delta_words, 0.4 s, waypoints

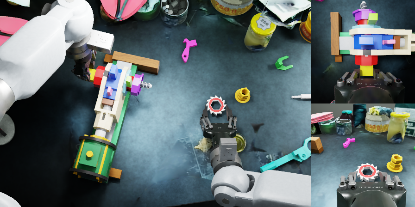R 179 1261 396, -1 50 87, 100 0 1, 59. L -181 1152 457, 2 100 -2, -23 -2 -97, 33. Camera 1278, 0 95 31, 100 0 0

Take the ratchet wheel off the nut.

R right 1 down 12 away 1 ccw 1 close 41 L right 0 tipnear 1 close 33
